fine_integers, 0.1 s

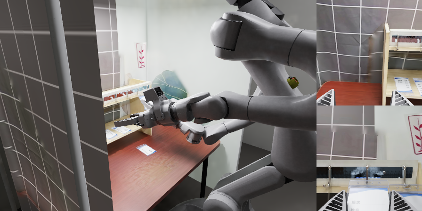R 484 -60 298, 95 -11 29, -11 -99 0, 62. L 338 271 332, 93 2 -36, 1 -100 -2, 78. Camera -203 809 668, 54 -77 -34, -82 -58 0
48388,-5986,29777,18193,-1034,24509,6217,33796,27057,33189,-25733,56,-17571,7825

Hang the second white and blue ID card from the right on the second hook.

48653,-5846,30305,17971,-922,24733,6046,33795,27055,33183,-25725,61,-17565,7928
